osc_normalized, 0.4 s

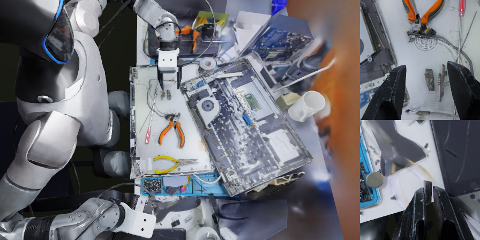R 112 -295 40, 36 -16 -92, -28 -96 6, 7. L 208 79 84, -1 -69 -72, -100 3 -2, 39. Camera 222 -244 712, 2 32 -95, 100 -5 0

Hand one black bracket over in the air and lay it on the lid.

[0.062, 0.084, 0.187, 0.128, -0.188, 0.164, 1.00, 0.064, -0.094, 0.023, -0.077, -0.051, 0.119, 0.07]
